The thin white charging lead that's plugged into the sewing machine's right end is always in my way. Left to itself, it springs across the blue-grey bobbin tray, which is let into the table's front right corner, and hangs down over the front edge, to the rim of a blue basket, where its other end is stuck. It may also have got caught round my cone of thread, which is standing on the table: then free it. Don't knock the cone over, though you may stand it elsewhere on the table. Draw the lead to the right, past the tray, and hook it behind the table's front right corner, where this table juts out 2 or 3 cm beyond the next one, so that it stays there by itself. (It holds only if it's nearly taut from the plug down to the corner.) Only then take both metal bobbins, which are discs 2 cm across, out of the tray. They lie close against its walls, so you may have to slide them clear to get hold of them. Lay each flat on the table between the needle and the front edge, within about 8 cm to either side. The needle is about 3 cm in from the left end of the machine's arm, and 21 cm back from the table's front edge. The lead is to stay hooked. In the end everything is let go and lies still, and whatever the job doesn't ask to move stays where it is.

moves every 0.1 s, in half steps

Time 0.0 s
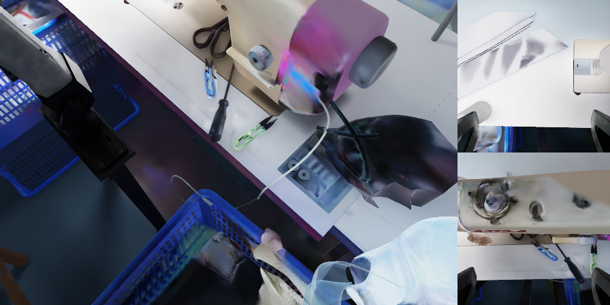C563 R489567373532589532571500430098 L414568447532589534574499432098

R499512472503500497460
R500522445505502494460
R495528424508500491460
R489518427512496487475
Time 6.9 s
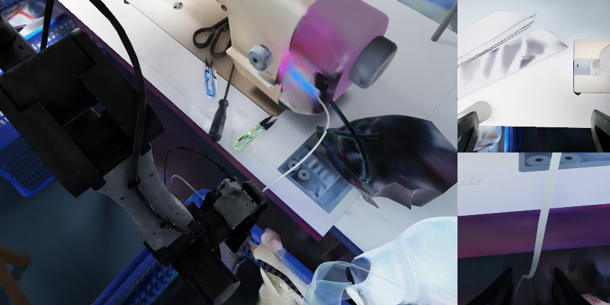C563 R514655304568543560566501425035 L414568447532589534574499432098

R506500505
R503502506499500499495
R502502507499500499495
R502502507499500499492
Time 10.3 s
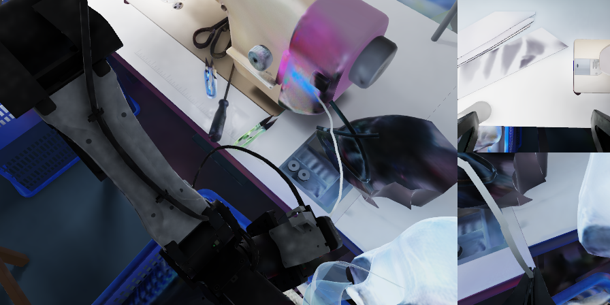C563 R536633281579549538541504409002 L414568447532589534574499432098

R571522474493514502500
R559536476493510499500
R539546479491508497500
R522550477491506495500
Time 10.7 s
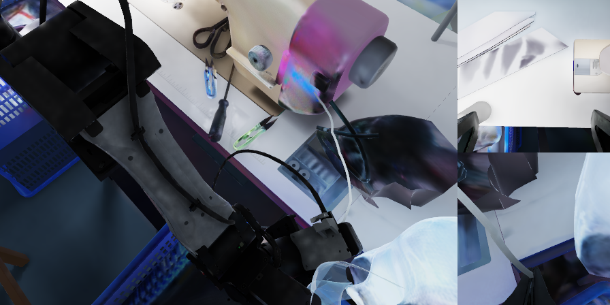C563 R543639281579549537539506408002 L414568447532589534574499432098

R515546476490504493500
R513532477490502493500
R512524481490502493500
R514516483488500492500
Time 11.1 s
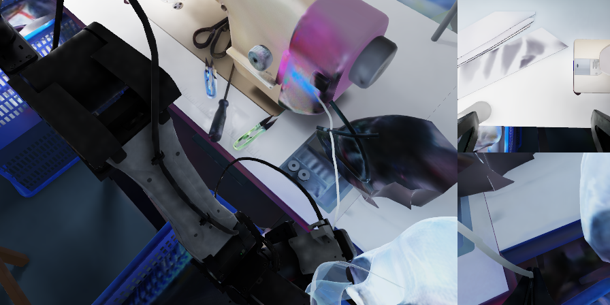C563 R543646281578550537539507408002 L414568447532589534574499432098

R515516484487500490500
R512514484488500492500
R512512487490500490500
R512512490490500490500
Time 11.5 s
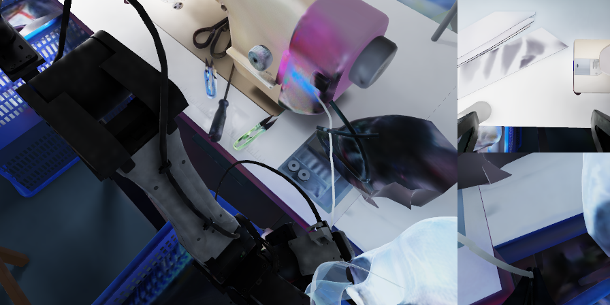C563 R544648281579549537540506408002 L414568447532589534574499432098

R513516493491500492500
R510518495493498493500
R505516494491500495500
R505510491491500495500
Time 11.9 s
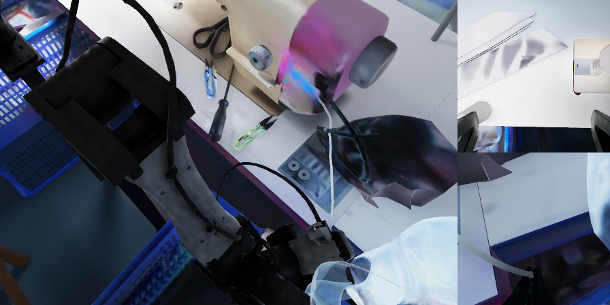C563 R544649281580547538541504409002 L414568447532589534574499432098

R505508491493502496500
R505510491493502496500
R504510493494502497500
R504510493494502497500
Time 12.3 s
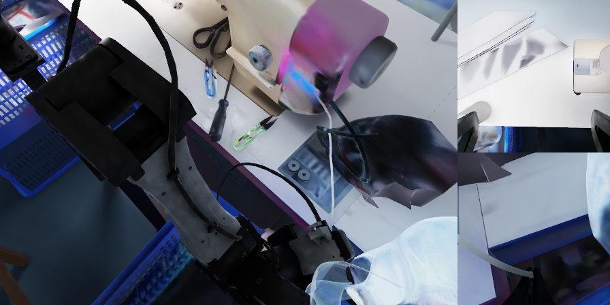C563 R545649281580547537541503409002 L414568447532589534574499432098

R501510493
R500506492
R498506493
R498506493
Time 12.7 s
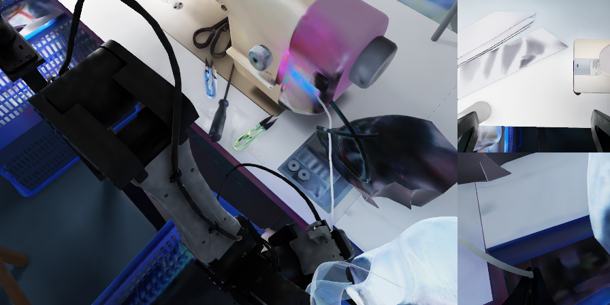C563 R545650281581546537541501409002 L414568447532589534574499432098

R498506496
R498506496
R499504499
R499504499
R499504499
R497504497
R499504499
hold
R500502500500500503514
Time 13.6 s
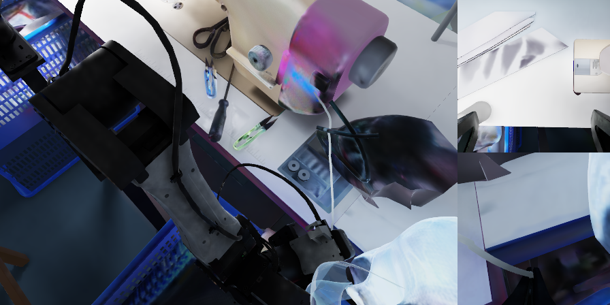C563 R545650281581546536541501409004 L414568447532589534574499432098

R499502499500500503508
hold
R500496508
R502494507
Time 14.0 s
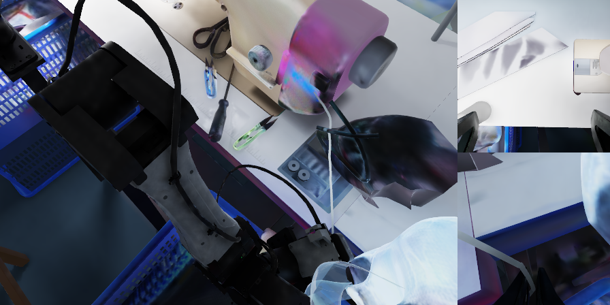C563 R544651280580549534539502408010 L414568447532589534574499432098

R503492506
R504492504
R502510507
R499530513
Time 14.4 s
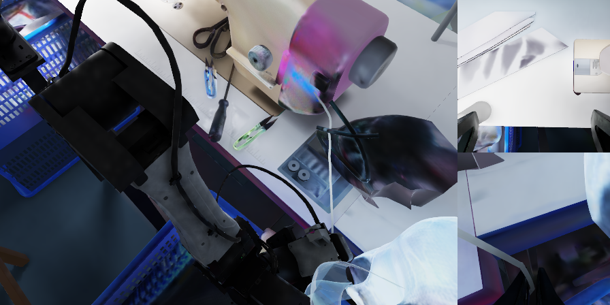C563 R544652280580549535539502408010 L414568447532589534574499432098

R476530502506504503500
R452524493512512508500
R430504486519520515500
R423488482523524519500
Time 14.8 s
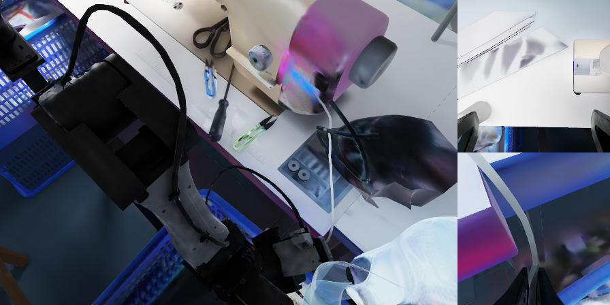C563 R536659281578552535535511407010 L414568447532589534574499432098

R439462478525532521500
R458442483523534519500
R467440494525536523500
R466448504528538526500
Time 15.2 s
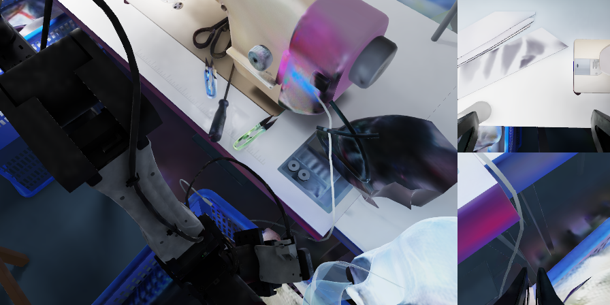C563 R528654279577556529518525405010 L414568447532589534574499432098

R465454505529540530500
R463456507531542532500
R468456508531542532540
R469458512531542532540
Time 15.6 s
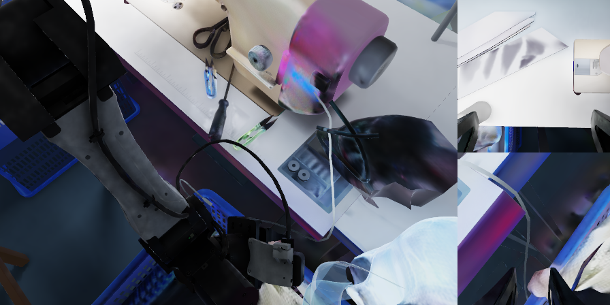C563 R523648281574563524497539408039 L414568447532589534574499432098

R472460515532542533540
R474460516532542533540
R475462518532542533538
R476460519532542533519
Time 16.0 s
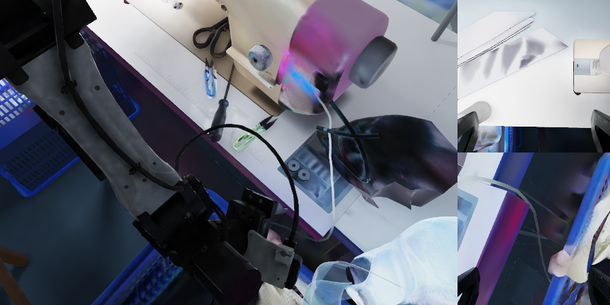C563 R520644284567571522474550417094 L414568447532589534574499432098

R481462518532542533505
R486462517531544532500
R495460514528544532500
R499462518528544532500
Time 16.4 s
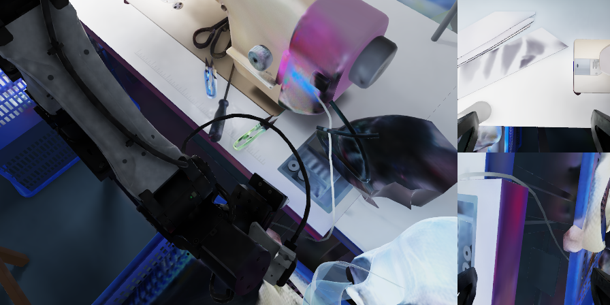C563 R518641288559578523452556433097 L414568447532589534574499432098

R503466520525542529500
R506472520522538526500
R506476517518534522500
R507476510513530518500
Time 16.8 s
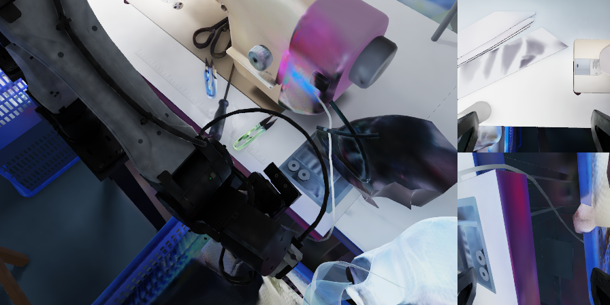C563 R519640293551582525436556448097 L414568447532589534574499432098

R507478507510528515500
R509480505509524511500
R510482507509522511500
R511484505509522511500
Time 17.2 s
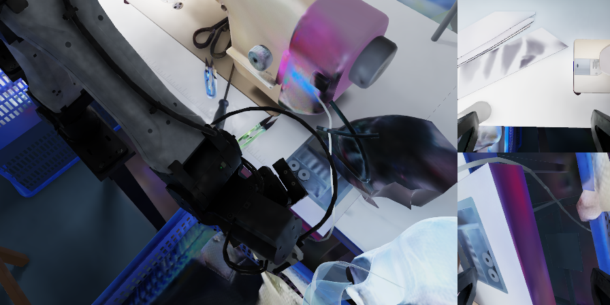C563 R520639295548584526427554458097 L414568447532589534574499432098

R510484501503518508500
R506488497500512506500
R501492493499510504500
R501492490497508503500
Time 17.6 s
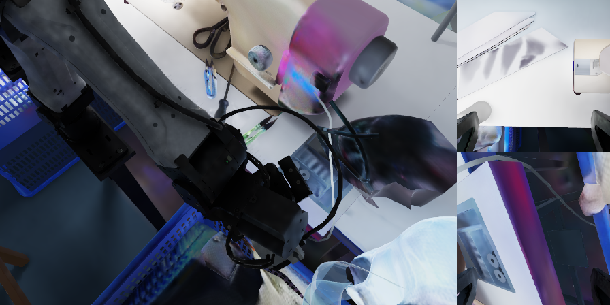C563 R521639296546585526424553462097 L414568447532589534574499432098

R504490490496506502500
R504490490497504500500
R504490493
R503492494
